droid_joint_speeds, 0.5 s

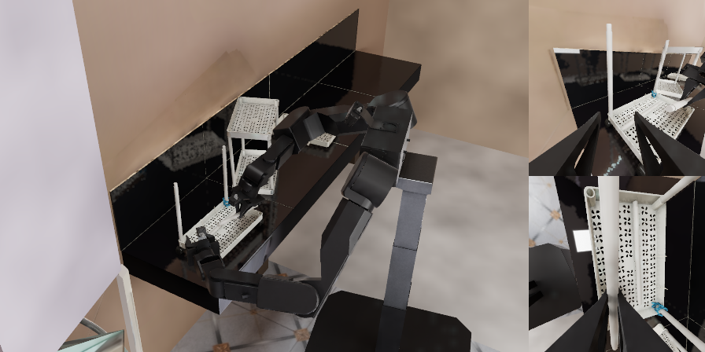R joints -65 14 89 -90 -53 -5 69, 559 57 119, 30 21 -93, 93 -29 23, 10. L joints 22 -36 -13 67 35 -52 4, 632 257 161, 66 -75 0, -75 -66 2, 47. Torso joints 80. Base. Camera -41 1552 1380, 27 -78 -56, -95 -32 0

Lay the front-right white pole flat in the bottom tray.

[-0.05, -0.20, 0.08, 0.33, -0.13, 0.17, 0.18, 1.00, 0.01, -0.01, 0.01, -0.02, -0.01, -0.01, 0.00, 0.52, 0.000, 0.000, 0.000, 0.002]
